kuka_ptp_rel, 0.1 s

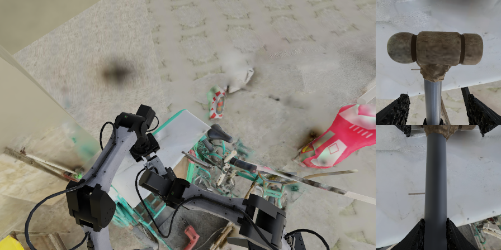R joints 61 118 87 -24 20 26, 297 116 83, 56 30 -78, 48 -88 1, 19. L joints -23 123 113 -83 3 -51, 371 150 117, -6 -3 -100, 48 -88 0, 54. Camera 70 2 916, 47 -3 -88, -9 -100 -2

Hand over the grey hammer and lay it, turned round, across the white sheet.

R: GRIP(0.0)
L: PTP_REL {A1 -0.13, A2 -0.20, A3 -1.16, A4 0.90, A5 -0.16, A6 -0.17}
L: GRIP(53.1)
